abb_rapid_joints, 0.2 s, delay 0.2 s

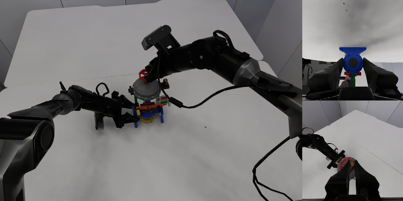R joints 29 112 -101 13 38 -20, 461 -3 254, 55 49 -68, 68 -74 1, 9. L joints -12 134 -91 -65 54 -64, 448 62 43, 9 -77 -63, 99 12 0, 52. Camera 14 44 688, 60 -6 -80, -10 -99 0
T_ROB_R: MoveAbsJ [29.3,112.1,-100.8,12.7,37.9,-20.3], vmax, fine, tool0;
T_ROB_R: g_MoveTo 9.3;
T_ROB_L: MoveAbsJ [-12.3,133.7,-90.8,-65.2,54.4,-63.9], vmax, fine, tool0;
T_ROB_L: g_MoveTo 51.8;

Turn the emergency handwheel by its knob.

T_ROB_R: MoveAbsJ [29.6,114.2,-104.5,11.7,39.5,-18.9], vmax, fine, tool0;
T_ROB_R: g_MoveTo 0.0;
T_ROB_L: g_MoveTo 10.8;
